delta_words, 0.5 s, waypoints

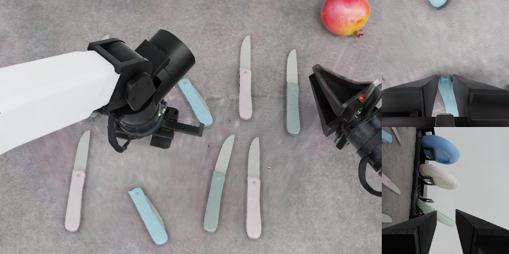R 180 586 338, -57 2 82, -1 -100 2, 24. L -50 710 306, 7 99 15, -97 3 25, 19. Camera 723, 2 91 41, 100 -2 0

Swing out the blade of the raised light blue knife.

R left 1 up 2 near 1 tipaway 1 open 2 L left 1 down 1 away 7 tipaway 2 tipleft 1 close 19
